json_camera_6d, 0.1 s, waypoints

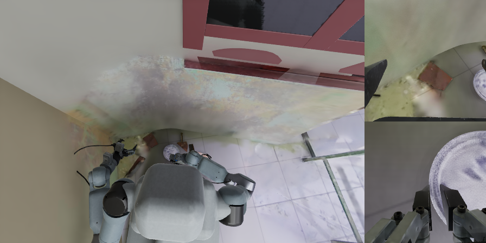R -92 311 1361, -55 21 81, 14 -93 34, 13. L -341 133 1092, 27 -49 83, 95 30 -13, 101. Camera 1433, 1 -34 -94
{"right": {"position": [-0.092, 0.311, 1.361], "rotation": [-0.822, -0.303, -0.482, 0.143, -0.929, 0.341], "gripper": 0.013}, "left": {"position": [-0.341, 0.133, 1.092], "rotation": [0.189, -0.818, -0.544, 0.945, 0.302, -0.125], "gripper": 0.101}}

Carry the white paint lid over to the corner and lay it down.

{"right": {"position": [-0.090, 0.317, 1.377], "rotation": [-0.819, -0.313, -0.481, 0.155, -0.927, 0.340], "gripper": 0.000}, "left": {"position": [-0.341, 0.133, 1.092], "rotation": [0.189, -0.818, -0.544, 0.945, 0.302, -0.125], "gripper": 0.101}}
